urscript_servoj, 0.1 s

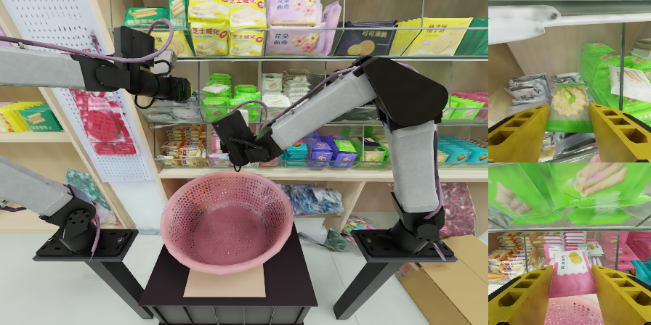R joints 72 118 76 15 64 27, 290 29 173, 97 10 -20, 10 -99 -4, 51. L joints -39 68 58 -7 -27 -9, 345 216 316, 95 -18 -27, -18 -98 0, 53. Camera -251 -1 428, 83 0 -55, 0 -100 0
servoj([1.2638, 2.0545, 1.3196, 0.2661, 1.1183, 0.4748]) # right
rq_move(118) # right
servoj([-0.6842, 1.1915, 1.0043, -0.1282, -0.4793, -0.1541]) # left
rq_move(111) # left

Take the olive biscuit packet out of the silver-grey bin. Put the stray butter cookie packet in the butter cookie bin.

servoj([1.2560, 2.1861, 1.5198, 0.1115, 1.0667, 0.5153]) # right
rq_move(124) # right
rq_move(119) # left
